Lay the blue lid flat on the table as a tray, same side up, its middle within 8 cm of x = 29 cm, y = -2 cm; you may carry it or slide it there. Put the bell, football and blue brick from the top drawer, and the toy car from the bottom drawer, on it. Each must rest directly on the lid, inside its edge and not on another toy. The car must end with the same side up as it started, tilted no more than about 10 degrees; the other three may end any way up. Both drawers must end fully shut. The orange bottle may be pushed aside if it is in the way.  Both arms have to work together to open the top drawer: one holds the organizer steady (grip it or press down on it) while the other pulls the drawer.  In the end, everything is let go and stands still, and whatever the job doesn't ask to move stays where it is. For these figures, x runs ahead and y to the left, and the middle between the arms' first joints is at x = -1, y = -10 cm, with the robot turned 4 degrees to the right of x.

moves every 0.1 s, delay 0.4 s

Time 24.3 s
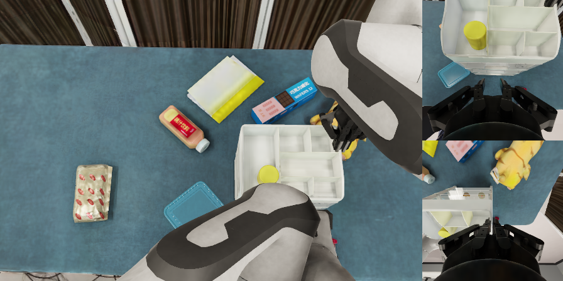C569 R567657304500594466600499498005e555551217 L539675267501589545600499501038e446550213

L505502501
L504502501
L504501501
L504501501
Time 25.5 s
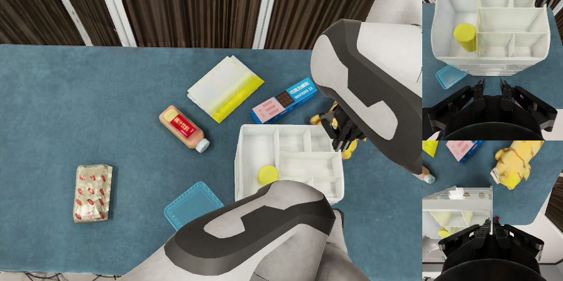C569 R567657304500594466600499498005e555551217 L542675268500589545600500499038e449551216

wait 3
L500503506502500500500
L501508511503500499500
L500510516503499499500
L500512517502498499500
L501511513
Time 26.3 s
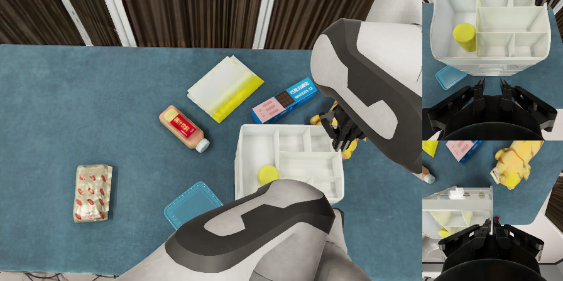C569 R567657305500594466600499498005e555551217 L542675268500589545600501498038e449551217

L503509512
L505507510
L505505509
L503503509
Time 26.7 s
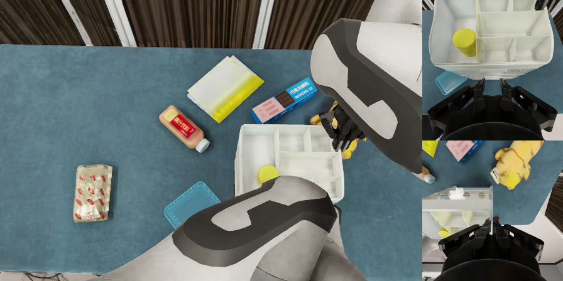C569 R567657305500594465600499498005e555551217 L542676272500587549600502497038e449552219

L500502509
L498501510
L498501509
L499501506
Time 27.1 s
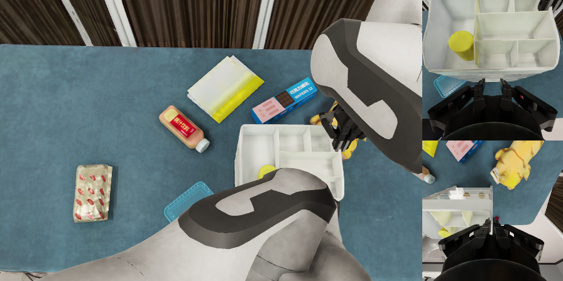C569 R567657305500594465600499498005e555551217 L542677275500587548600502497038e451552221

L501501504
L501501503
L501501503
L501501503
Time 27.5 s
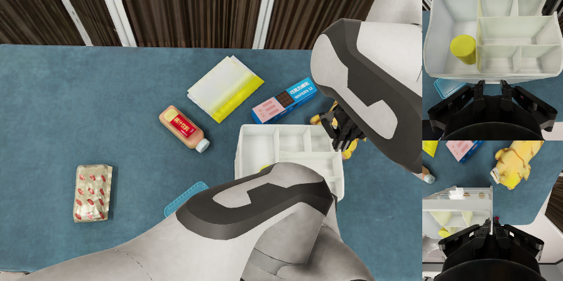C569 R567657305500594465600499498005e555551217 L541677277499587548600502499038e451553222

L501501503
L501501502
hold
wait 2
R499501499
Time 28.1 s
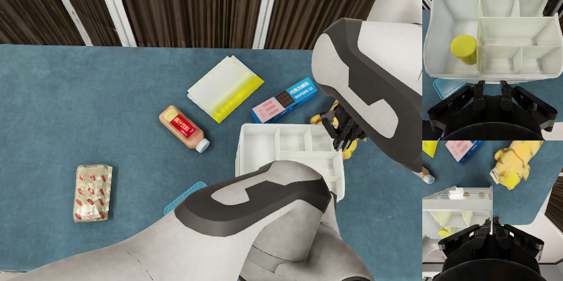C569 R568657305500594466600499497005e555551217 L541677277500588548600501499038e450553222

R499501499
R499501499
R499501499 L499500500500500500540
R499501499 L499500500500500500540
R499501499 L499500500500500500540
L499499500500499500534
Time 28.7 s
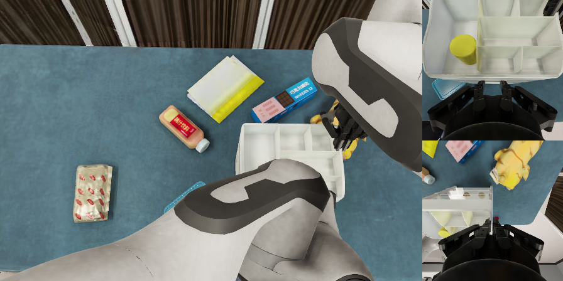C569 R568657305500594466600499497005e555551217 L542677278500588548600500498038e451553222

L499499499501499500532
L499499499501499500532
L499499499501499500532
L499499499501499500532
